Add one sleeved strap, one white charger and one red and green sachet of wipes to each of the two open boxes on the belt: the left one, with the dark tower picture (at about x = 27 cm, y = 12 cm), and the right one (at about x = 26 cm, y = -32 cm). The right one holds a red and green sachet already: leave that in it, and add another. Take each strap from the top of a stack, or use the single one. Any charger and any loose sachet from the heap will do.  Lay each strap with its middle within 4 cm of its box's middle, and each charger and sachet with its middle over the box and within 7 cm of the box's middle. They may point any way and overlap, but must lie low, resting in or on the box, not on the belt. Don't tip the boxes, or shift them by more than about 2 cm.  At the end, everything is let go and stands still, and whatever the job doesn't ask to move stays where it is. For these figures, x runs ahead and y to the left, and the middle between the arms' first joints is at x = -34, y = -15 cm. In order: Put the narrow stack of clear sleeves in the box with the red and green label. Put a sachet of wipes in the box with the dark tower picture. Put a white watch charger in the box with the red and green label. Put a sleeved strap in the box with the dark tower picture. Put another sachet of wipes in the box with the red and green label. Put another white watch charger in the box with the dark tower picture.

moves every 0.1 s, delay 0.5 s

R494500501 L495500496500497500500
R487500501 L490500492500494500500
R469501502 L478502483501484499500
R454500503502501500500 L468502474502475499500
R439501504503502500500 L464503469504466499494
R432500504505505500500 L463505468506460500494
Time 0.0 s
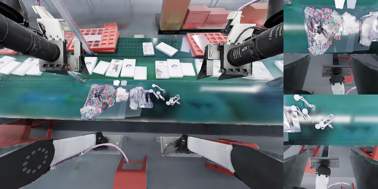C563 R568566299501589545600501496087 L433564305501587549600500497087

R429502504506506501500 L466512470505455500488
R430505506506508501500 L468518472504453499491
R431512507505509500492 L472523476503451499487
R430518509505509500492 L474525478503450499491
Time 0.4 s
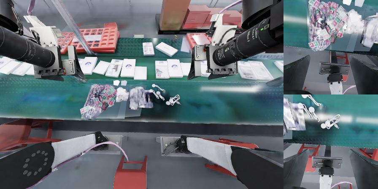C563 R556568301498590544600501503087 L425567301495589546599498513086

R432524510506509500492 L477527481504449500487
R435528509506508500500 L479527482505448501491
R439537508506507500494 L481529483505448502487
R443544508506506500500 L482530485505447502491
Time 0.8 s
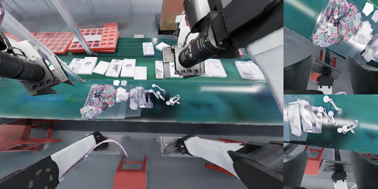C563 R530569302495588548600501508086 L414574293477588542584496553071

R453554506505506499500 L483533487505446502490
R460561505505505499500 L484536489505446503494
R474565503504505498500 L485541492504447503500
R484566502503504498500 L487546494503449503500
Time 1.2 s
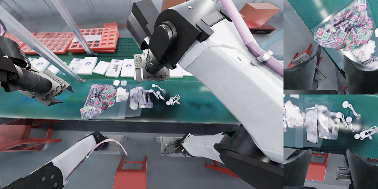C563 R502580305495585552600501509075 L408587288462589524545495589053

R494558501503503498500 L489544497503458504500
R499549500502503498500 L491540498504467505500
R501533499502502498500 L492528498503478505500
R500521500502502499500 L493518497502487504500
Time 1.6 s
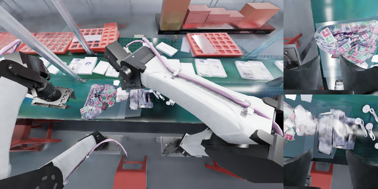C563 R487600307494583556600501508073 L405601284457590503497495600043

R499510500502502499500 L494508498501493504500
R498504501502502499500 L495502498500496504500
R497501501502502499500 L495500498499497504500
R497501501 L494499498499498504500
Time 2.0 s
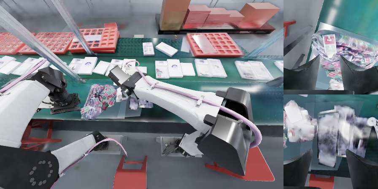C563 R486618307496583556600500507073 L404616283458590489462494592043

R497500501502502500500 L494499498499498503500
R497499501502502500500 L495499498499498503500
R498499501 L496499499499499503500
R498499502 L497499499
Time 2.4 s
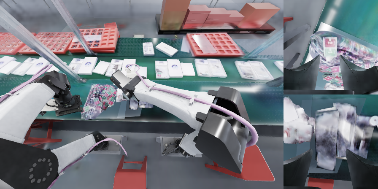C563 R486620307497583556600499507073 L403618283458590489458492591043

R498498502 L498500500
R498498502
R498497501
R498497501
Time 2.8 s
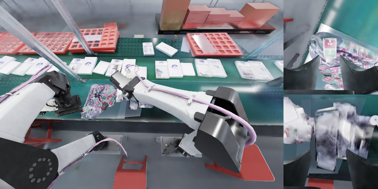C563 R486621307498582557600499506073 L402618283457589487457492590043

R498497501
R498497501
R498497501
R498497501
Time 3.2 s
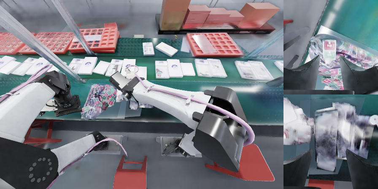C563 R486621307499582557600498505073 L402618283455588487457491590043

R498497501
R499498501
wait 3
R497503500 L499506499504500502500
R494507500 L498513497507499504500
R494518499 L499517496506499504500
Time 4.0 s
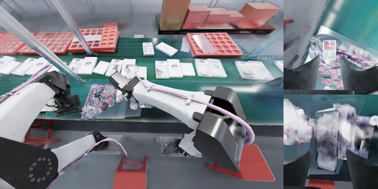C563 R485621307498582557600499505073 L402618283455588487457492590043

R496528499 L499516498505499503500
R502531497 L498510500503499502500
R509533493497501496500 L499504499
R511528491497501496500 L498500500
R510521492497501496500
R510516492497501496500 L499499500
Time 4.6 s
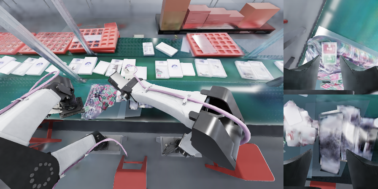C563 R482622309496580559600501506073 L402624283453588492457485589043

R510516493498501496500 L498499500
R510515493498501496500
R510516493497501496500
R510515493497501496500
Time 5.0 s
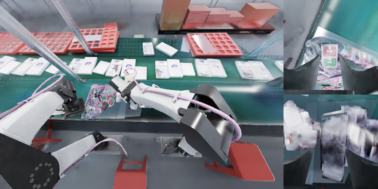C563 R481627309495580560600502506073 L402627283452588493457484589043

R510515493497501496500
R510514493498501496500
R510514493498501496500
R508512495498500497500
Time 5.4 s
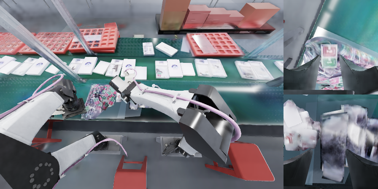C563 R481628309495580560600502505073 L402627283452587493457483589043

R505507497
R502503499
hold
hold
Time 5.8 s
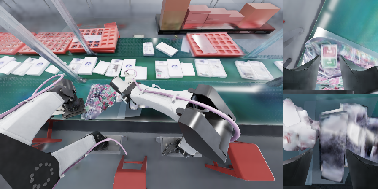C563 R482630308497581559600500505073 L401627283452587493457483589043

hold
R501500500500500500463 L501500500500500500482
R501500500500500500463 L500500500500500500483
R500499500500500500479 L500500500500500500490
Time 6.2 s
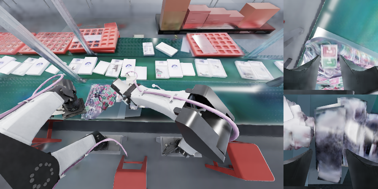C563 R483631307498581558600499505073 L401627283452587493457483589043

R500499501500500500489 L500500500500500500495
R500498501500500500489 L500500500500500500495
R499498501500500500489
L500500500500500500506
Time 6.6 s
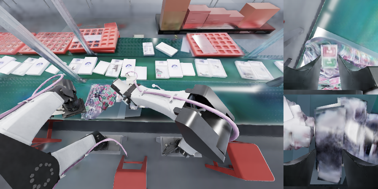C563 R484632307498581558600499505048 L401627283452587493457483589031

hold
R499498501
R499498501
R499498501
hold
hold
R499498501
R499498501
R499498501
R499499501
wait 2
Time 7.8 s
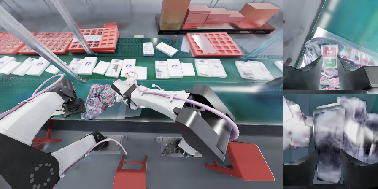C563 R484632307498582558600499505048 L401627283452587493457483589030

hold
L499493502503500501500
L499487503506500503500
L498481505509500505500
L498478505509501505500
L503479518505505504500
L509479532501509503500
R498490501502500503490 L514482552499522504500
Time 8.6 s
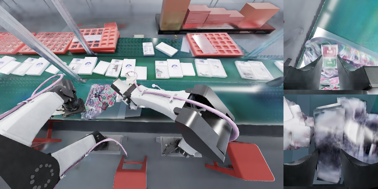C563 R484631307498581558600499505047 L401626283451587494457481588030

R497481502503500505490 L515485565498533506500
R496473503505500506490 L516492564495541508500
R495466503506500508490 L516496559492546509500
R506459515506500508490 L516498553490549509500
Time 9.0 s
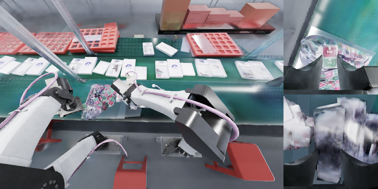C563 R484631307498581558600499505047 L402619287447584504462472588030

R517457525504501506490 L518500551489551509500
R533463542503501503490 L520501551489553508500
R545470553502501502490 L522503550489555508500
R550479557502500501490 L522503551489556509500
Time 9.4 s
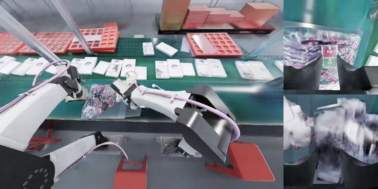C563 R483630307497581559600500505047 L407616306444580522491468594030

R549484557501498500490 L524503552490556509500
R545489558501497500490 L524503554492557509500
R544498559500497499490 L525504556493557508500
R544507559499497498490 L526505559494557508500
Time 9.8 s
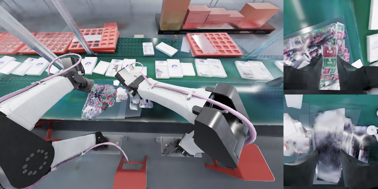C563 R493621320498579561600503499047 L411616323453577544543476587030

R544509559499497498490 L528505562494558508500
R542508561499497499490 L530508567495558508500
R542508562499497500490 L531510574496557508500
R539513560499496500490 L531514578498544505500
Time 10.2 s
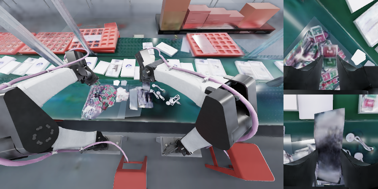C563 R512616340502577563600503494047 L416618338472578556581489557030

R536517558498495500490 L530517579500530503500
R526523548497495501490 L526521568501518500500
R517526541497495501490 L522524557500511499500
R506527527497495502490 L515527538499508498500
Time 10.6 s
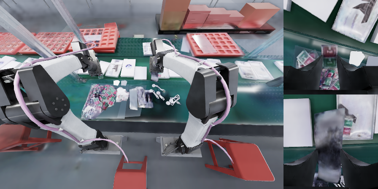C563 R527618359505577563600501491047 L421620354492581558599498517030

R499526518497495502490 L511528526499506497500
R496523506496496502490 L510526513497505497500
R496520501496497501490 L510524507497505497500
R497516498497497501490 L510520504498505497500
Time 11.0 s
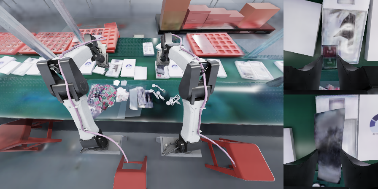C563 R543625381507579561599499490047 L428626379504582556599503489030

R497513498497498502490 L511517504498505497500
R496510498498498502490 L511514504499505497500
R497510498498498502490 L511513504499505497500
R497509498498498502514 L511512503499505497514
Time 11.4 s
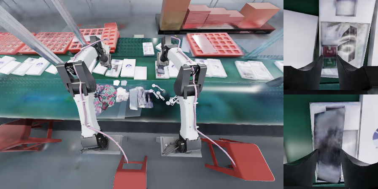C563 R543631385506580560600499492047 L429632384505584555599502488030

R497508498498498502514 L511512504499505497514
R497508498498498502511 L511512504499505497509
R497508498498498502500 L511511504499505497500
R498508498 L510510502499505498500
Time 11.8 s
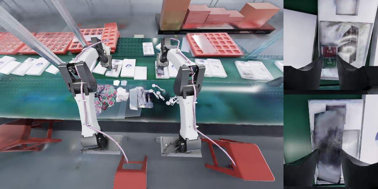C563 R543633385506581558600498492047 L429634384505584554599502488030

R499506499 L507505501500504499500
R500504499 L505500502
L504501501
L503501501
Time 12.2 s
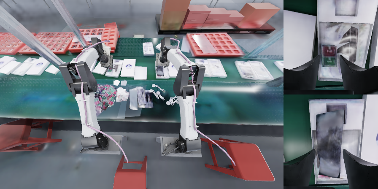C563 R543634385505581558600499493060 L429636385506584553599501487044

hold
hold
hold
L498502499
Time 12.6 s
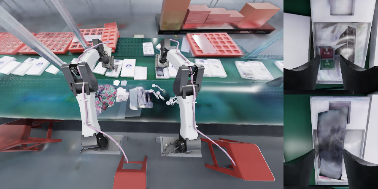C563 R542635384503582557600500494060 L431637385508585553599500484044

L498502499
L498502499
L498501499
L498501499
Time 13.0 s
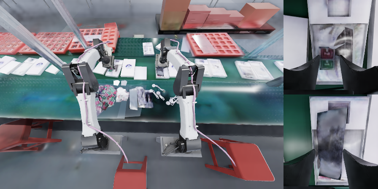C563 R543635384503582557600500494060 L432637385510584553599500483044

L498501499
L498501499
L498501499
L498501499
L498501499
L498501499
L498501499
L498501499
L498501499
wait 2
L499488501502499500500
L499475503504499500500
L500468504506500500500
L500461505507500500500
R500487502503500500500 L508450494507499500500
R499474503505500500500 L515439483507498501500
R499467504506500500500 L529434463508496501500
R499459505508500501500 L543433453510496501500
R494446494508495501500 L553442441509495500510
R490434482507490501500 L553452438508493499510
R480430462507479501500 L549464435506490499513
R472435445507469501500 L546471434506489499508
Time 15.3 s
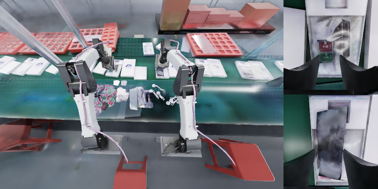C563 R543636384503582557600500494060 L434632378508585553599500484044

R466450431505460501491 L545474435506488499512
R459463425504454500491 L545474436507488499508
R454477423503450500488 L544476438508487498508
R454485423503449501493 L543479438508487498500
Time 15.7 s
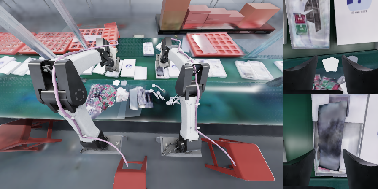C563 R542630379501583556600500499060 L450622359508583556599501485055

R456492427504453502500 L541484439508487498500
R459498429504457502500 L539488439507486498500
R468509449505466503500 L527498455507487498500
R476518469506475503500 L517506471508487497500
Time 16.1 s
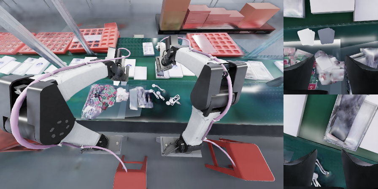C563 R534619352477583550592501539049 L469619332503583556600502491069

R486517486505485503500 L504508488507489497500
R490512491503491502500 L499506497506492497500
R490501497503494502500 L498498502506494498500
R490498498502496502500 L498495501504496499500
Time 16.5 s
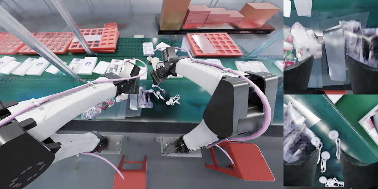C563 R522623329458584534567503574046 L484619310500582557600503495071

R491497498501496502500 L499493501504498499500
R491497497501497502500 L499493501504499499500
R491497497501497502500 L499493501503499499500
R491497497501497502500 L499493500503499499500
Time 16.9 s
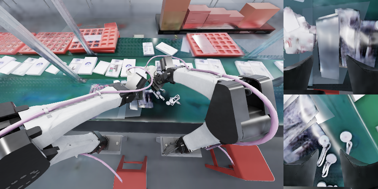C563 R521629326454583532559501580046 L485624307497580560600502503071

R493497498 L500492501503499499500
R496497499 L500493500503499499500
R498497500 L501494501
R499497500 L500497500
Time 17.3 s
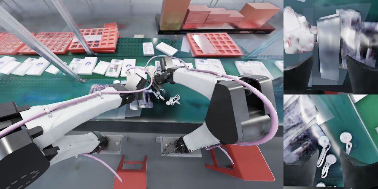C563 R520629326454582532559501581046 L485625307496580560600502504071

R499497500
R500497500
R500497501
R500497501
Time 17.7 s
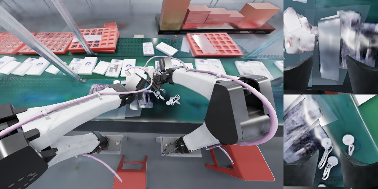C563 R519629325452582531557502582046 L485623307496578562600501505071

R500497501
R500497501
R500497501
R500498501
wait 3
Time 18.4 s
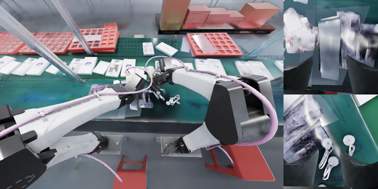C563 R519629325452582531557502582046 L485623307496578562600501505071

R497503499 L500504501
R493506498500501500500 L499508502
R492518497499502500500 L499516501499499500500
R495529496498504499500 L498524500498498501500
R500532495496505498500 L497526499498498502500
R504534494494504497500 L496528498496498503500
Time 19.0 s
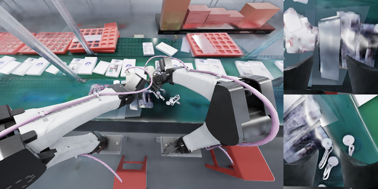C563 R518629325451581532557501582046 L485623307496578563600501505071

R506531494493504497500 L495521497497499503500
R506528494494504497500 L497516498497499503500
R505523495494503497500 L497512499497499503500
R505521496494503497500 L498511499498499502500
